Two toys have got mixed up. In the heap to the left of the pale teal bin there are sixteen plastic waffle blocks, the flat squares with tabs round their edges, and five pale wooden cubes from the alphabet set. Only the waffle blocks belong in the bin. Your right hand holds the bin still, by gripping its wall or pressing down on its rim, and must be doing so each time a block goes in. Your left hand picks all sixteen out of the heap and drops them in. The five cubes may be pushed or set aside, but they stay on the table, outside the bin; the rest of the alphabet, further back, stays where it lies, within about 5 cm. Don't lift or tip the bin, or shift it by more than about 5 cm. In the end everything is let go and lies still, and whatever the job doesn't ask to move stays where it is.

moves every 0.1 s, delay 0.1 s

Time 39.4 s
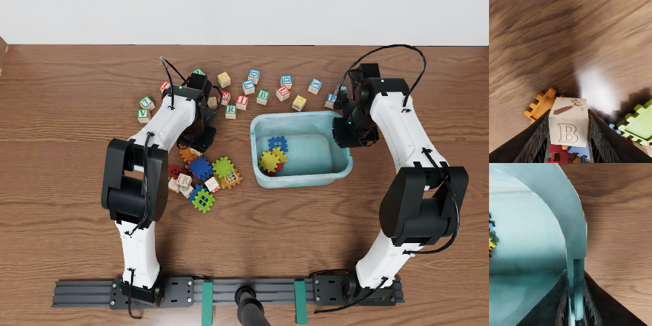C570 R571701338499600498600501507013 L472718343499600498592500461033

L500486501500500500491
L500474500500500500491
L493461505
L486451512504500499490
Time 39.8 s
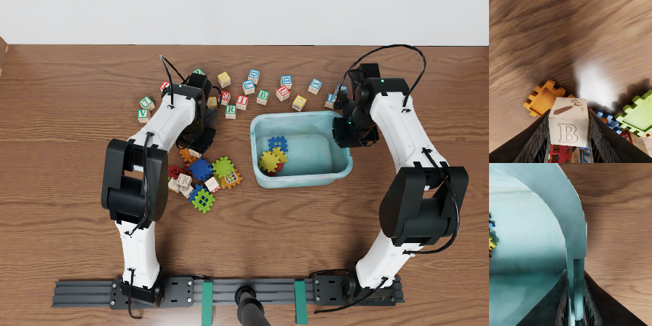C570 R571701338499600498600501507013 L472716341498600494592499461033

L466459517505500498490
L449471520507502498490
L443484517506503499490
L446490515505505499490
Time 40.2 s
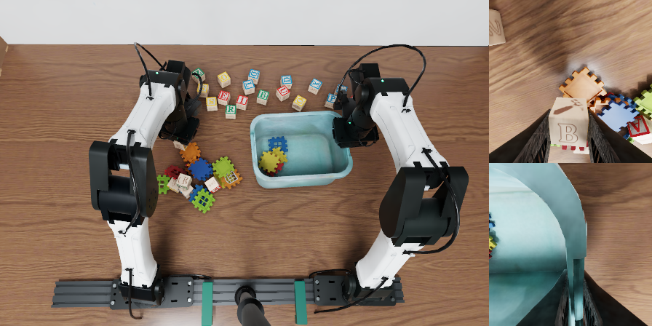C570 R571701338499600498600501507013 L459710344499600493594499466033

L460501513505507500490
L470512513505507500490
L483521508503506500490
L490527499499505500490
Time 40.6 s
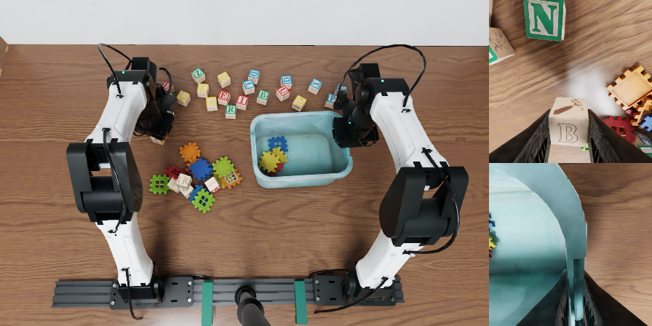C570 R571701338499600498600501507013 L445712348500600499594500465033

L495523497498505500490
L497516498499504500490
L498507499500503500490
L498502499
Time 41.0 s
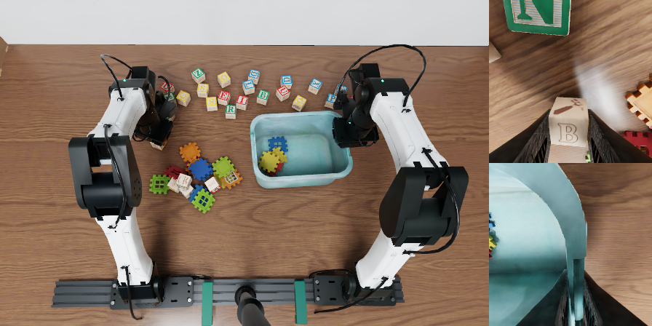C570 R571701338499600498600501507013 L443720348500600497593499463033

hold
hold
hold
hold
hold
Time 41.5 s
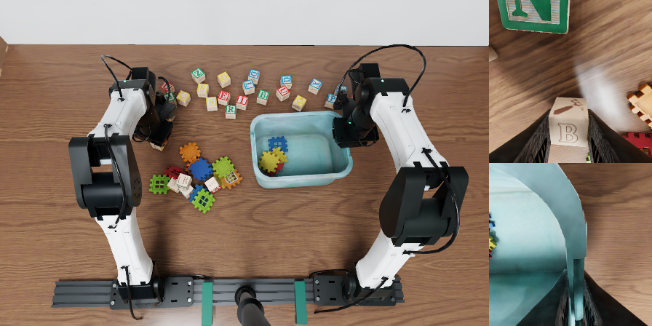C570 R571701338499600498600501507013 L443720348500600497593499462033

hold
L499489500500501500540
L499478500500500500540
L506460498501498500527
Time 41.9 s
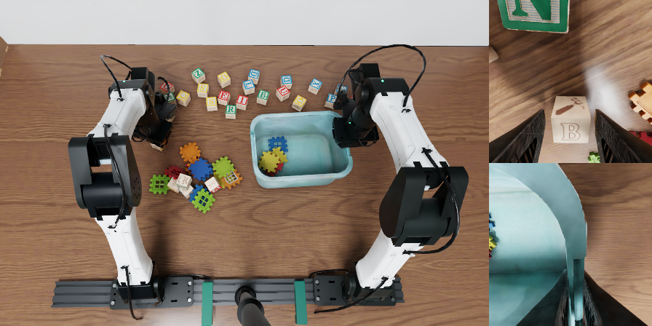C570 R571701338499600498600501507013 L443720347500600496592499461060

L514442499504496500500
L524442498507481501500
L533448497509466502500
L540463491507455502500
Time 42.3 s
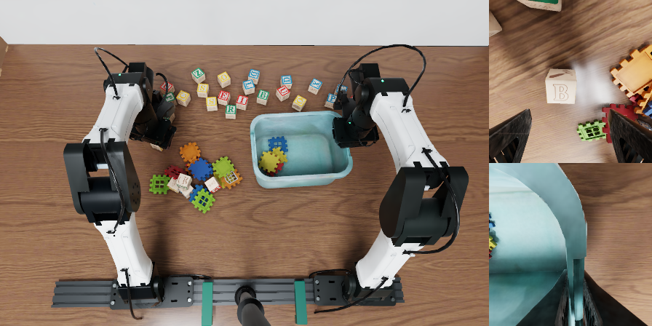C570 R571701338499600498600501507013 L445710343500600493595498469075

L541475483504448501500
L540485477502444500500
L540487477502443500500
L540488478503442500500
